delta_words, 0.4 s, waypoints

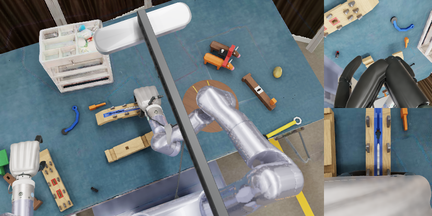R -87 1206 454, -46 88 -14, -29 1 96, 44, tips -16 93 120, -32 125 143, -31 74 86, -43 74 67, -58 71 57. L -381 1079 256, 36 87 34, -12 -31 94, 57, tips 24 88 128, 45 131 145, 34 77 77, 47 83 63, 62 81 51. Camera 1262, 0 94 35, 100 0 0

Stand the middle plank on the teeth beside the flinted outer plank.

R right 25 up 69 near 1 tipnear 7 cw 1 tipleft 26 close 44t500500501i500501500m500500500 L right 84 up 24 away 45 tipaway 1 cw 1 tipright 22 open 6t500500500i500499500
